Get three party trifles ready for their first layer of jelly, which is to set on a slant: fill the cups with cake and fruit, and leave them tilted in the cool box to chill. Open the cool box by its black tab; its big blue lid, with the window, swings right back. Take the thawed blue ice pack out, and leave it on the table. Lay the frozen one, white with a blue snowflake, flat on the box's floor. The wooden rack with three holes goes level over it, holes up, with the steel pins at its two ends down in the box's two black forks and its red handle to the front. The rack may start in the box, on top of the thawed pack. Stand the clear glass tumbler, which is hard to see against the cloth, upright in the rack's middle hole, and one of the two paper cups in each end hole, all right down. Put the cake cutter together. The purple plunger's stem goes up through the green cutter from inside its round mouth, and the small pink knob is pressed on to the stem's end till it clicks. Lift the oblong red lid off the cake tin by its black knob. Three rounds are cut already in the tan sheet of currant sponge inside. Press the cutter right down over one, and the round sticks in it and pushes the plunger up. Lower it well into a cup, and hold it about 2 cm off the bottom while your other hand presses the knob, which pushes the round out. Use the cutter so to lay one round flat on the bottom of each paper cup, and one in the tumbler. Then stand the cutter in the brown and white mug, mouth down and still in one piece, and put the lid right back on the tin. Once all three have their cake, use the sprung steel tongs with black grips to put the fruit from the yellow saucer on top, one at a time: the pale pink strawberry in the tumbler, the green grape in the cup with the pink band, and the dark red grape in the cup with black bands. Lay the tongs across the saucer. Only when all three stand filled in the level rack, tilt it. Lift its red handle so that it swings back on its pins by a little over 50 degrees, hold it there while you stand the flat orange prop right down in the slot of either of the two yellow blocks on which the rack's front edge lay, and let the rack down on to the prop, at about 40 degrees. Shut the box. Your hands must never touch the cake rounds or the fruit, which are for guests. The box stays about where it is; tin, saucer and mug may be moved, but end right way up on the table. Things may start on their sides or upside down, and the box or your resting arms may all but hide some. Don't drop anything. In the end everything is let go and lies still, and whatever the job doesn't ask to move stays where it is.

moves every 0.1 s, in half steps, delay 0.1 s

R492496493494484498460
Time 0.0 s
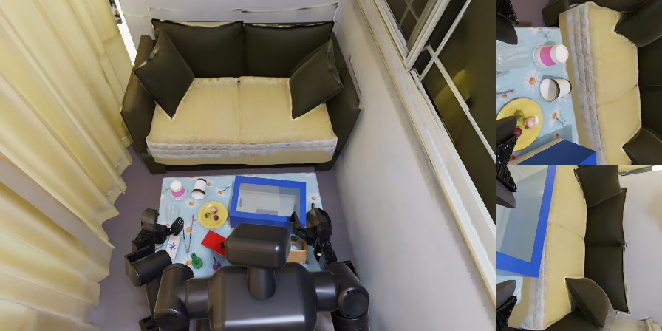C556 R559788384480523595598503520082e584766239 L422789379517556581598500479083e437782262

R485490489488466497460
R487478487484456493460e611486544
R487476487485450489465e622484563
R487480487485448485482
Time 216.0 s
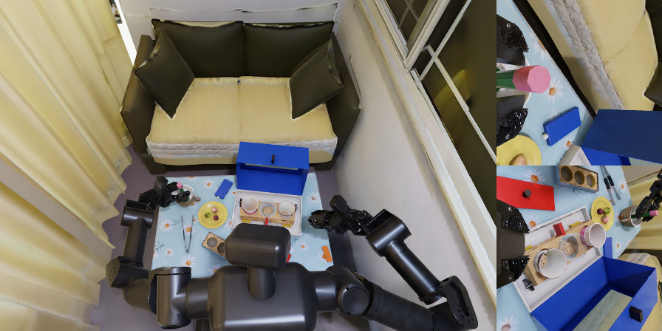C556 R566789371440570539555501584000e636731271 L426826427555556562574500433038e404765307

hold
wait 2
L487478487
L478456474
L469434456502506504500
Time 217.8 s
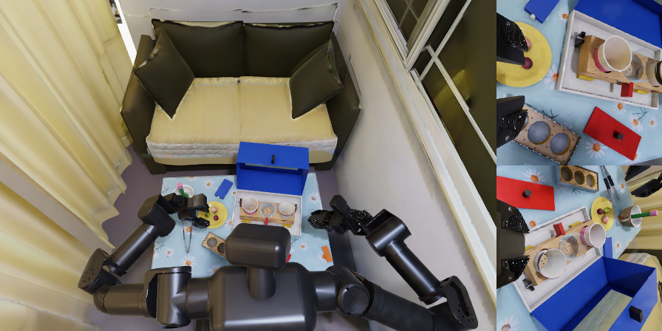C556 R566789371440570539555501584000e636731271 L462810380551585512505511401039e390751300

L620528442499534518500
L620532442499532516500
L622532444497532516500
L622536448497530516500
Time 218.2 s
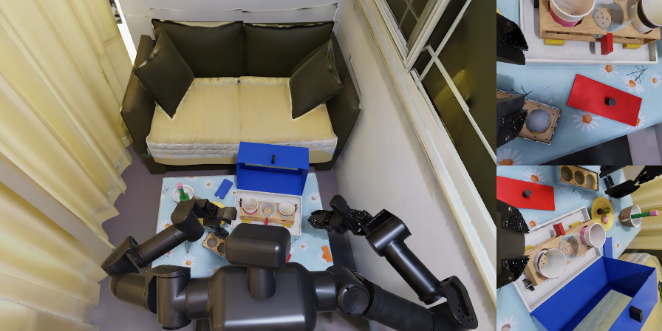C556 R566789371440570539555501584000e636731271 L487818367540592498479507402039e403759313

L622538452499530514500e598540563
L615540456497526512500e601536553
L613540460497522512500
L594534471499518510500
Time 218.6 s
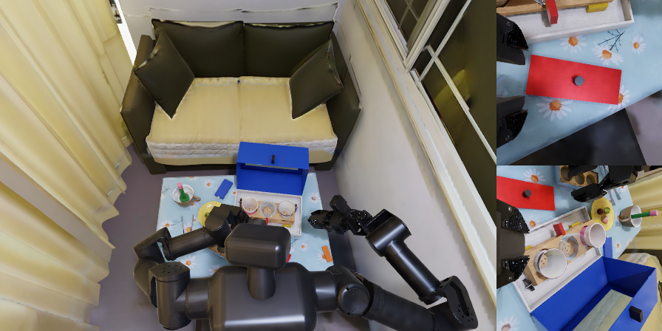C556 R566789371440570539555501584000e636731271 L507825359531595491463503407039e419766324

L580528474499516508500
L553520482500510506500
L541514487500508504500
L520508495
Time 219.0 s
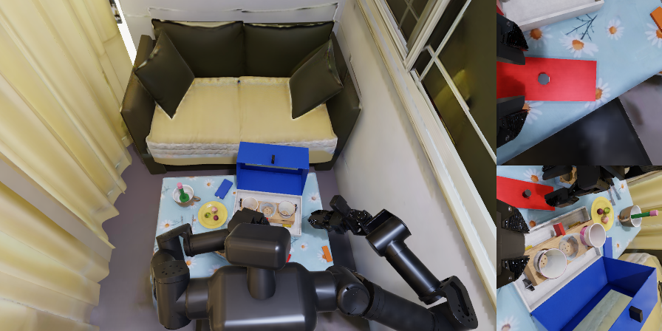C556 R566789371440570539555501584000e636731271 L522830354525596488454501411039e433768330

L508502499
hold
hold
L506522498
L512544495
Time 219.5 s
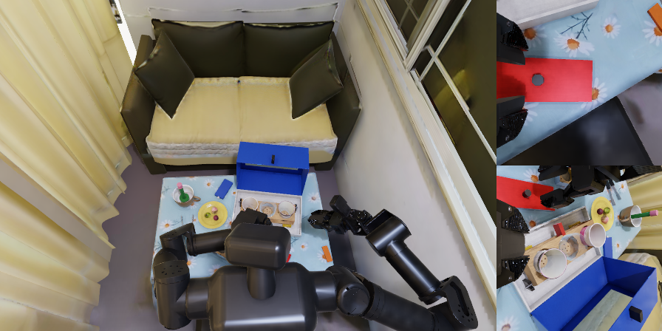C556 R566789371440570539555501584000e636731271 L523831354525596488454501411039e436768330

L515560487
L515562483
L511550487
L509538487
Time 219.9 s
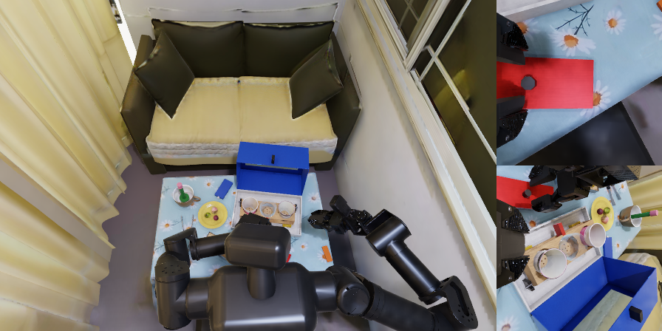C556 R566789371440570539555501584000e636731271 L526841354525596488454501411039e438771327

L507518492498502500467
L505508492498502500467
L502502496500500500474
L502500496500500500489
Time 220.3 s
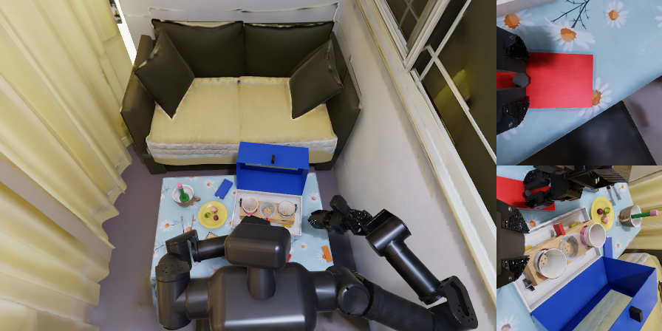C556 R566789371440570539555501584000e636731271 L526845353524596488453500412018e439772326

L502500498500500500489
L502500498500500500489
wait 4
L500474498
L500450498
L483434509
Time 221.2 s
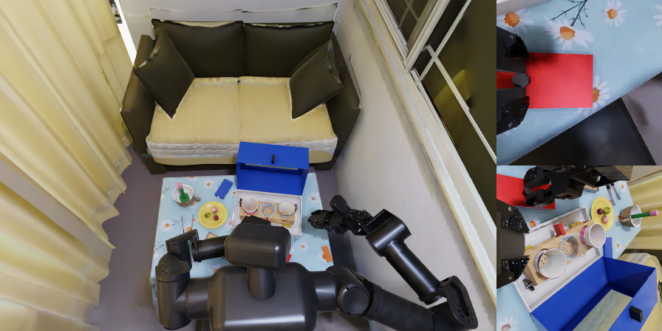C556 R566789371440570539555501584000e636731271 L526842352524596487453499412018e438771327

L461434517
L422448531500500500490
L397460539498500500490
L377478541
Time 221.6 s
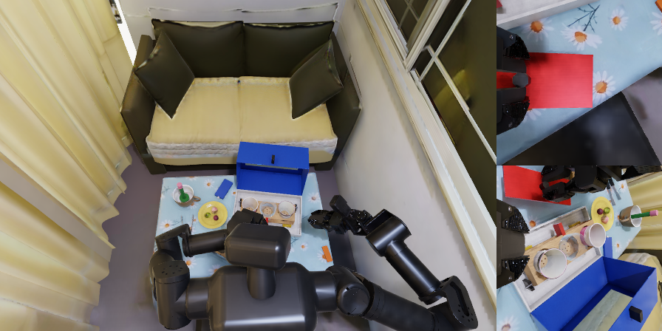C556 R566789371440570539555501584000e636731271 L513831355523596485452498412018e427766328

L379486540
L383502536
L391514532502500498490
L408520526
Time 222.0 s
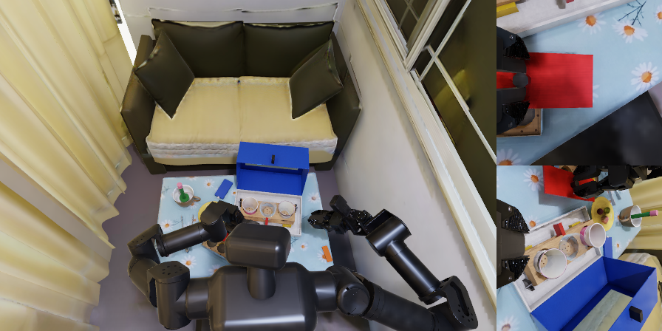C556 R566789371440570539555501584000e636731271 L492830362524596486452499412018e411760324

L422520523
L447516514502500500490
L461512511
L482506505
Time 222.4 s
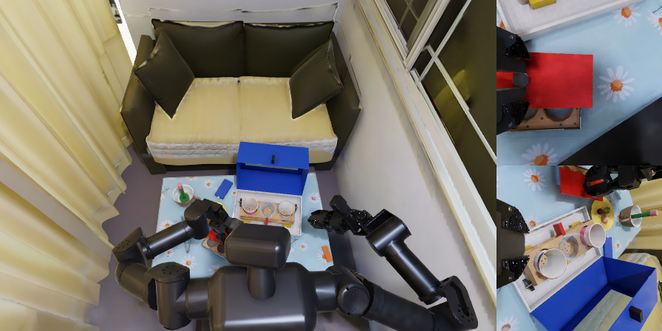C556 R566789371440570539555501584000e636731271 L478834366524596487451500413018e403756319

L492500503
hold
hold
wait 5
L493500485
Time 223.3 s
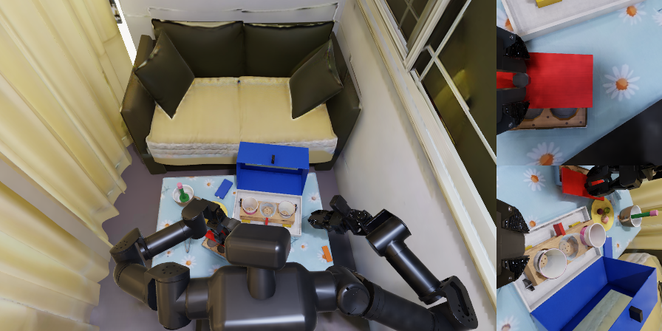C556 R566789371440570539555501584000e636731271 L477834366524596487452500412018e401756318

L486500473
L482500471
L488500477
L491504483
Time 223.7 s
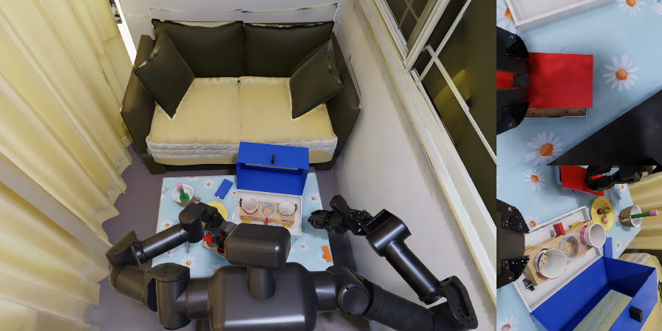C556 R566789371440570539555501584000e636731271 L474834361524596487452500412018e399755315

L493508487
L493510489
L495508490
L495508490
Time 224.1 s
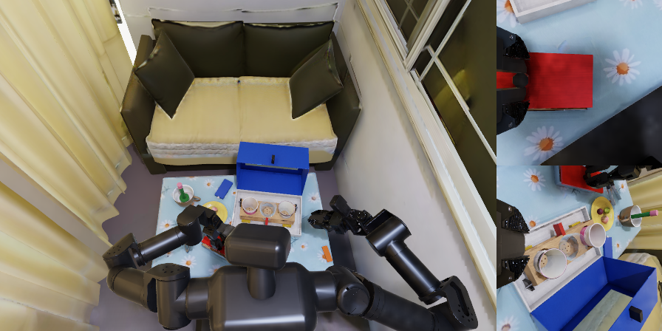C556 R566789371440570539555501584000e636731271 L473835359524596487452500412018e397754313

L495508490
L495510490
L497506492
L498504496
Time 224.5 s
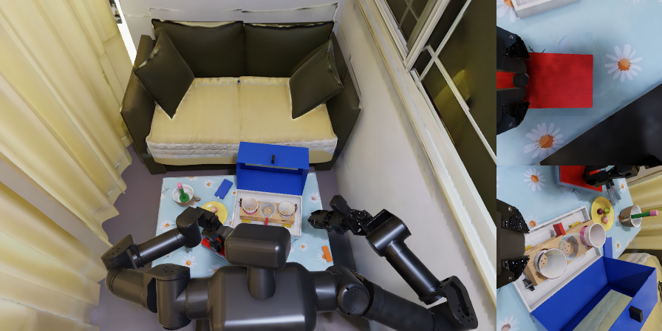C556 R566789371440570539555501584000e636731271 L472836358524596487452500412018e397754312

hold
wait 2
L498506498
L496508498
L498508498
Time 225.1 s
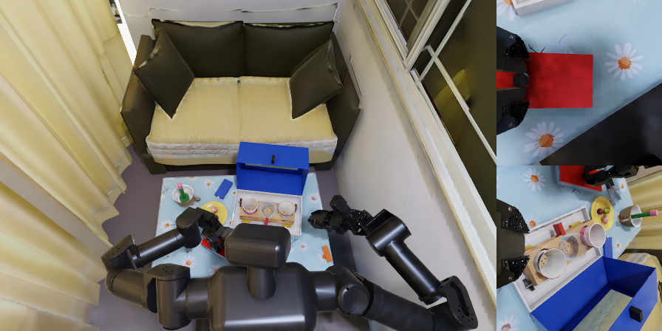C556 R566789371440570539555501584000e636731271 L472837358524596487452501412018e396754312

L498508500
L498508500
L500506498
L500510498
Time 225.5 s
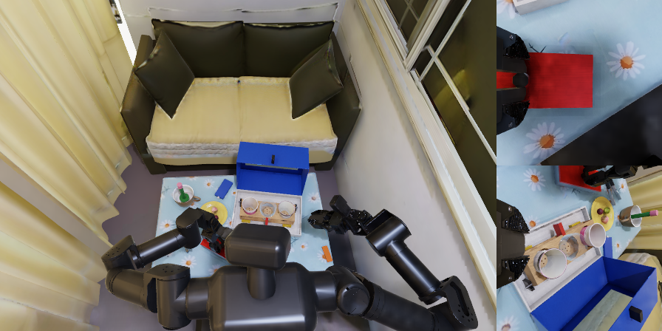C556 R566789371440570539555501584000e636731271 L472838358524596487452500412018e397754311

L500512498
L500514498
L500512498
L500508500
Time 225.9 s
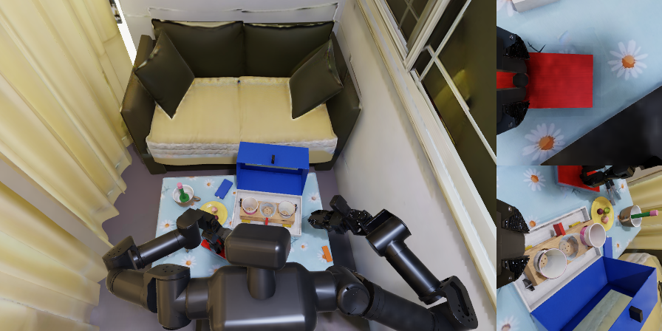C556 R566789371440570539555501584000e636731271 L472840358524596487452501412018e397755311

L500500500
hold
L500498500
hold
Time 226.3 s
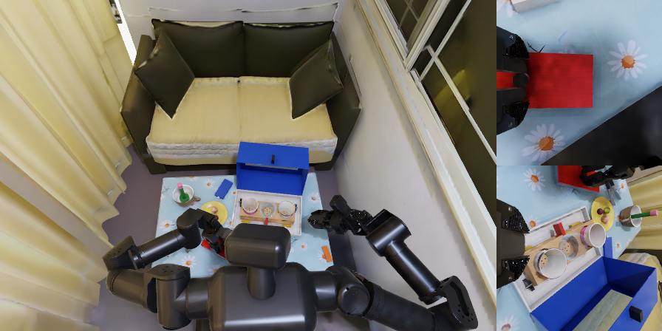C556 R566789371440570539555501584000e636731271 L472840358524596487452501412018e397755311

L500500500500500500514
L500500500500500500514
L500500500500500500512
L500500500500500500506
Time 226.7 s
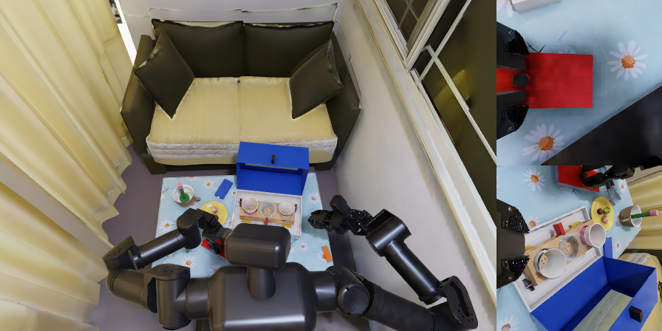C556 R566789371440570539555501584000e636731271 L472840358524596487452500412029e397755311

hold
hold
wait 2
L496474502
L492448503
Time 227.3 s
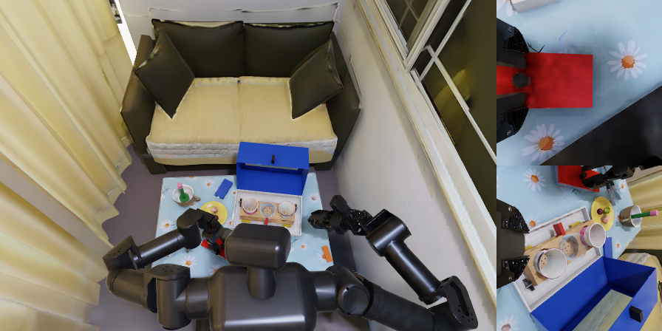C556 R566789371440570539555501584000e636731271 L472838357524596486452500413031e396754311

L483424515504504500523
L477416518506508500523
L456442523512522505518
L440472526515536509507
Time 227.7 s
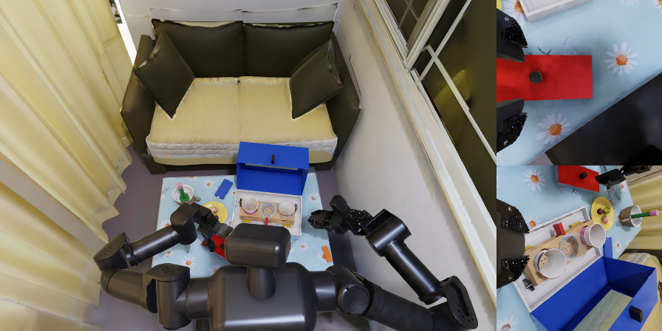C556 R566789371440570539555501584000e636731271 L467825359522597488444503417052e392748311

L426494525517544513500
L424498525517546513500
L420506524517546513500
L418510528519548513500
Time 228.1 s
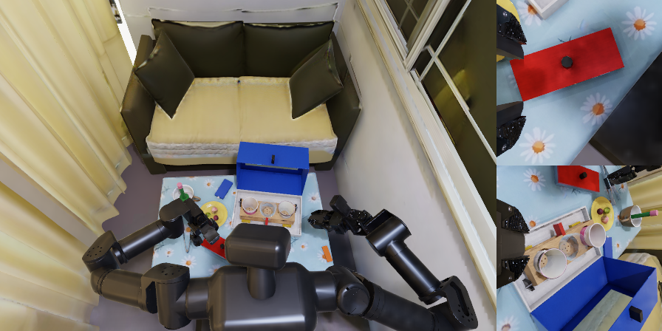C556 R566789371440570539555501584000e636731271 L453824364511599495420506441053e387741309

L416520526519550513500
L416524526519550513500
L422528523517544513500
L428528521515540513500e495496490
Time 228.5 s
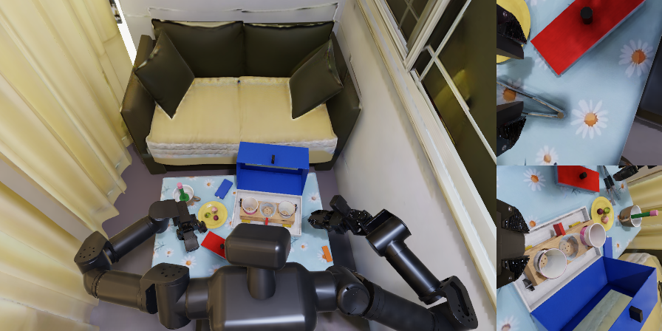C556 R566789371440570539555501584000e636731271 L439829368504600505405505469053e385737308

L445524516511532511500e497502492
L459518511508522507500
L479508507504510502500
L490502503
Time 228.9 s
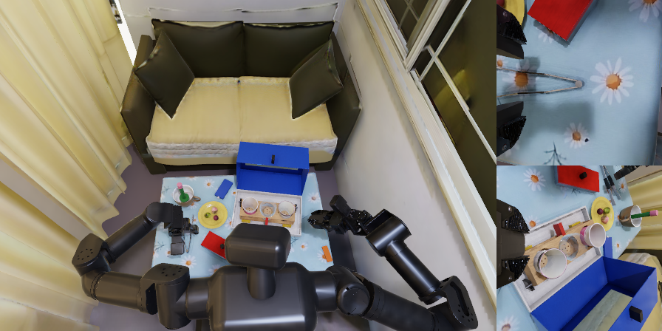C556 R566789371440570539555501584000e636731271 L428833371499599512400501490053e384736306

hold
hold
L497522508
L497546510502498502500
L500562506
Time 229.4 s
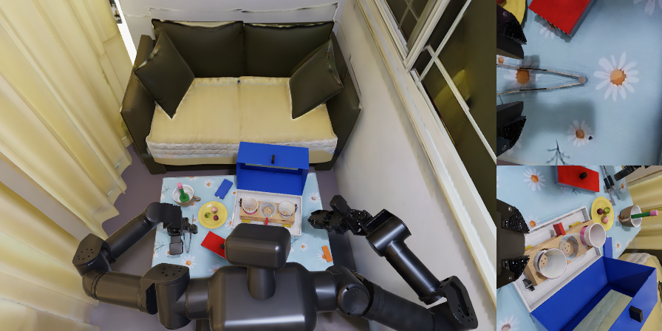C556 R566789371440570539555501584000e636731271 L428837373499599513401500490053e385738307

L502566502
L500552502
L500538500
L500520500500500500475
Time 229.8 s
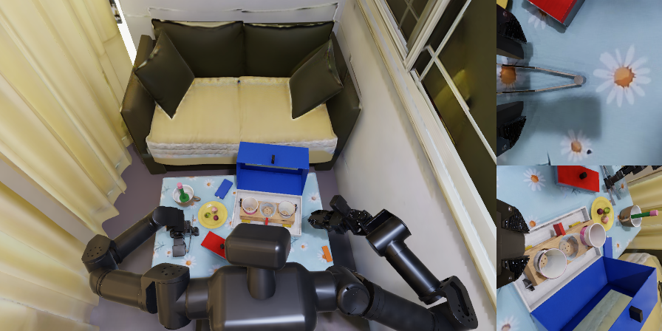C556 R566789371440570539555501584000e636731271 L428847374499599513401500489053e388742309

L502510498500500500475
L502504498500500500480
L500502498500500500491
hold
